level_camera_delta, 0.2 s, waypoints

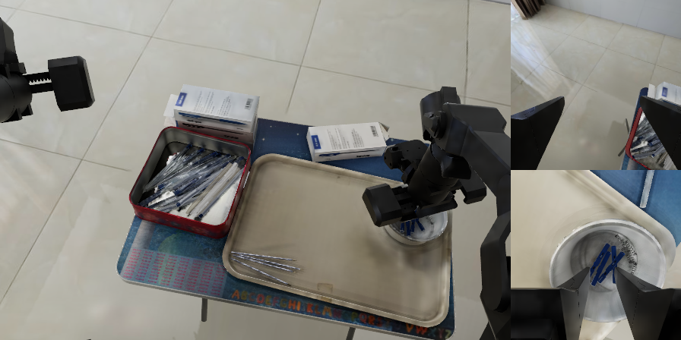R 267 687 352, 1 100 0, 97 -1 26, 28. L -306 447 419, -18 66 73, 97 2 22, 86. Camera 719, 0 84 54, 100 0 0

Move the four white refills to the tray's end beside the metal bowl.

R494468497500497500511 L500500500
